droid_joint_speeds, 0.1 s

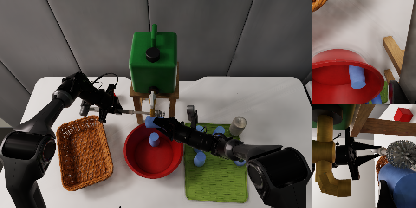R joints 20 112 -45 -53 -60 108, 359 0 192, 44 88 -19, -2 -20 -98, 38. L joints -6 113 -92 -27 64 -75, 426 157 160, 8 -44 -89, 98 -14 16, 14. Camera -6 -23 896, 54 4 -84, 5 -100 -2

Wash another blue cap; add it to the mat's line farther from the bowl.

[0.00, 0.00, 0.00, 0.00, 0.00, 0.00, 1.00, -0.23, -0.03, 0.00, 0.05, -0.07, -0.25, 1.00]
